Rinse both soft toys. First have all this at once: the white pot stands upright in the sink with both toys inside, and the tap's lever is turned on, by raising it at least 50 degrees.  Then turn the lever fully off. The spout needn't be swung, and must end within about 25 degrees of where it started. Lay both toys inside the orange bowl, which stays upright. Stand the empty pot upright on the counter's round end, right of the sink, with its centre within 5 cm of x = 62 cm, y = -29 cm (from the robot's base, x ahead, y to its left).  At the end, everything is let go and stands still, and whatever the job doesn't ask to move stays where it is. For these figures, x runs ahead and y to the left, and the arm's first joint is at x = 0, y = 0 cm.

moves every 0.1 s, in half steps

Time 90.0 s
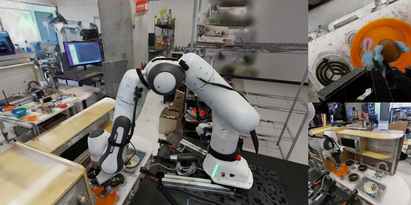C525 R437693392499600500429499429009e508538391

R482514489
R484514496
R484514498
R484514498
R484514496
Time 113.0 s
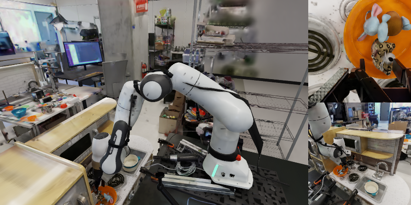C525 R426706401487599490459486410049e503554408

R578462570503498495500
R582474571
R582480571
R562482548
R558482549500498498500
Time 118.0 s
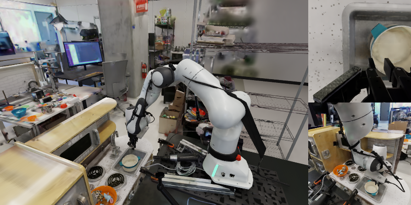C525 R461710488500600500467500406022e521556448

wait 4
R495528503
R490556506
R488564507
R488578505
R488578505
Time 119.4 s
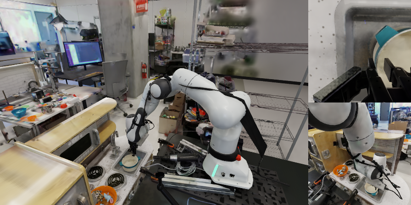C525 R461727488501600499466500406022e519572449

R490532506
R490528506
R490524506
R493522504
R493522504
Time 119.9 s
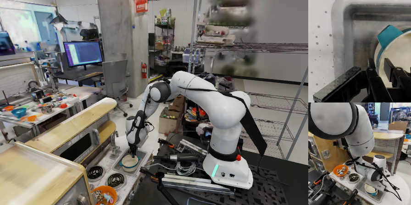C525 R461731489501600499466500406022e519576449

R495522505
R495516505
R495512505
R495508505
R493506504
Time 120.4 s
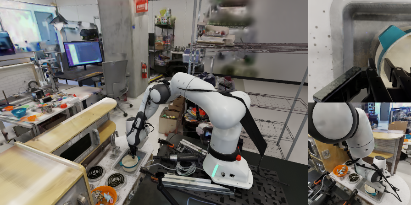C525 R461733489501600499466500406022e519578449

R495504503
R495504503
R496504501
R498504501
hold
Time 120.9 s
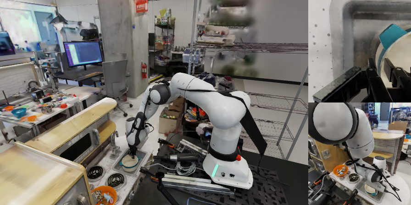C525 R460733489501600500466500406022e519579449

hold
hold
hold
hold
hold
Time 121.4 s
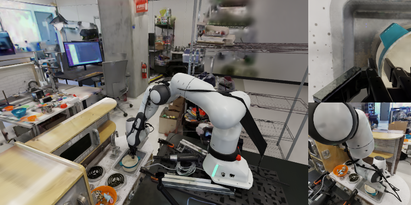C525 R460734489500600500466500406022e519579449

hold
hold
R500498498500500500478
R500498498500500500478
R500498498500500500482
R500500498500500500491
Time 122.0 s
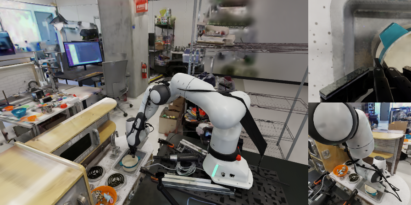C525 R460734489500600500467500406004e519579449

hold
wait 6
R502470499
R502442499
R502414499
R504392499
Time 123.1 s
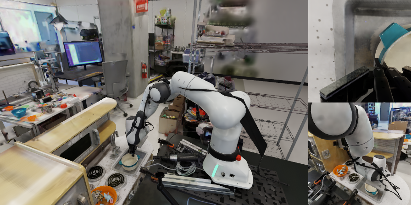C525 R459729490499600501467501406004e519575449

R507378498
R512374495
R523388516
R534402539495502497496
R544432564495502495496
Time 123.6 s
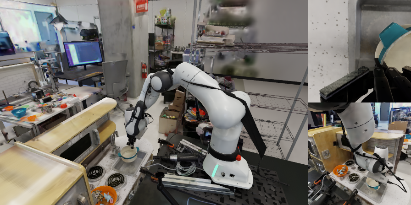C525 R459712494499600503467502406003e521561449

R549456580493500496496
R542474572493500496496
R533484576494500499496
R522486577494500499496
R514490571494500501496
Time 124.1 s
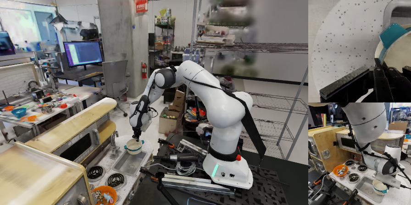C525 R467708510501600503466503406003e526560455

R512496577494500501496
R515500584494500501496
R512502579494500501496
R513502583493500502496
R512502585493500502496
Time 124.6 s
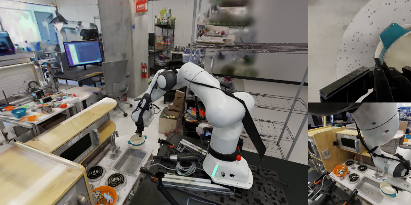C525 R472708524501600503467504406003e530564459

R511502583493500502496
R509512574493502502496
R505520563493502502496
R502524552493502502496
R498524541493500502496
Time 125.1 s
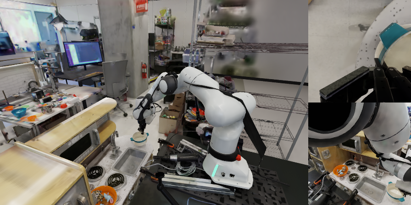C525 R475710535502600503467503406003e533572462

R497524528493500502496
R495522519495502505496
R494518515495502505496
R497514514495502503496
R497512514495502503496
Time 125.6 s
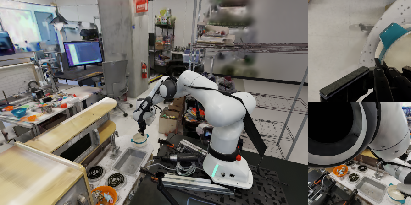C525 R475715536501600503467503406003e534578463

R497512512495502503496
R497512512493502502496
R498510510493502502496
R500508508495502503496
R500508508495502503496
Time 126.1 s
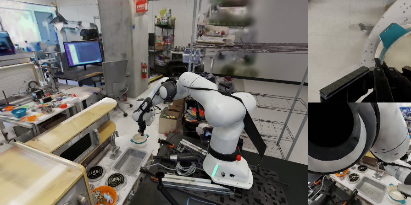C525 R474716537501600502468502405003e534581463

R502506507495504503496
R502506507495504503496
R502506507495504503496
R502506507
R501504506
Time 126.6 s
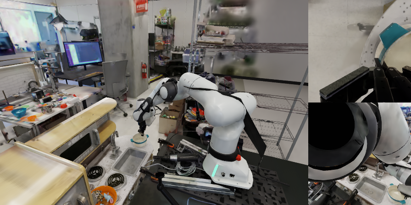C525 R474717537500600500466500406003e535582463

R501502506
hold
hold
hold
hold
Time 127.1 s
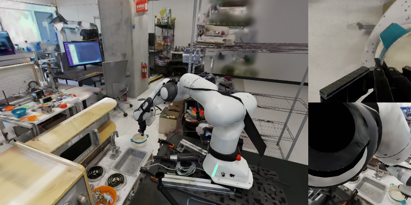C525 R474717538500600500466500406003e535583463

R500498498500498498519
R500498498500498498519
R500498498500498498517
R500496500500498498507
R500494502
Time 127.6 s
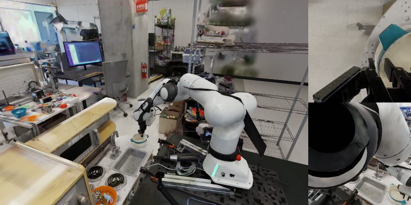C525 R474717538500600499466499406022e535583463

R500494502
R500496500
hold
R504498499
R504498499
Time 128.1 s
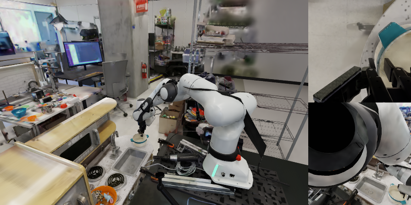C525 R474717538500600500467500406022e535583463

R504498501
R504472501
R504446501
R511418497500502500511
R522398487500502500511
R542378473498502500508
R558366465
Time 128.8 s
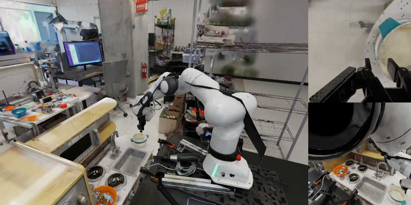C525 R474704540500600501468501405033e536572464

R554398464
R543434465
R529468466
R517490471
R510498478
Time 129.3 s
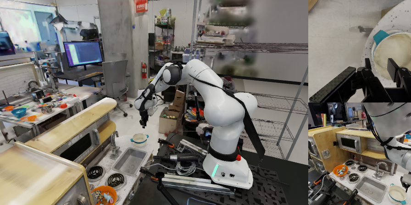C525 R479694537501600500467500406033e538558463

R506496483
R508494485
R507496487
R505498489
R500500492
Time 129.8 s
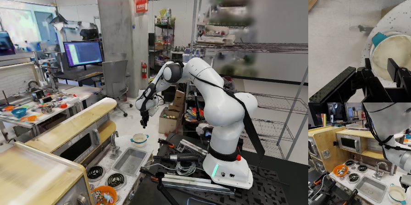C525 R481693536500600500467501406033e539556463

R497502495
R496504499
R496504501
R497502503
R497504503
R497504503
R497504503
R497504503
R497504503
R497504503
R497504503
R497504503
R497504503
R497504503
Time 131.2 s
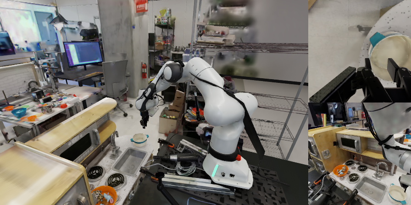C525 R480693535500600500466500406033e539555463

R499504504
hold
hold
hold
hold
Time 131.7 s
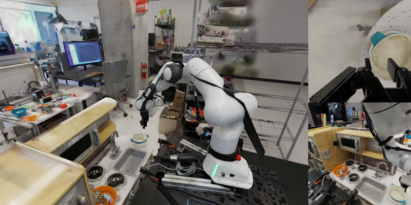C525 R480694536500600500466500406033e539556463

done
